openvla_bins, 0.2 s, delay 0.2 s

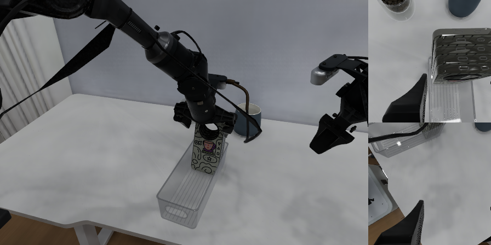R 273 20 490, -25 65 72, 72 -38 59, 98. L 61 12 675, 21 48 85, 92 20 -34, 97. Camera 516, 0 -84 -54

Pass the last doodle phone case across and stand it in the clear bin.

128 128 128 128 128 128 254 125 113 109 128 128 128 255
